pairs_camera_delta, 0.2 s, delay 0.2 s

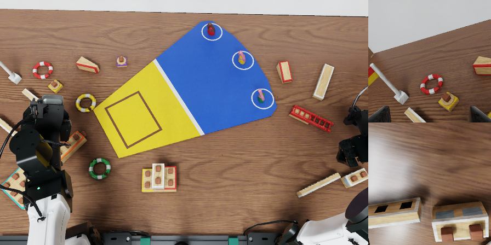R 452 85 826, -8 36 93, 96 -22 17, 91. L -334 -45 754, -26 -80 55, 89 2 45, 48. Camera 893, 3 -36 -93

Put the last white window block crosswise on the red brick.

R: position x=+39 y=+60 z=+6 rotation rx=+0.4 ry=-0.4 rz=-7.9 grip=+1 | L: position x=+0 y=+0 z=+0 grip=-1
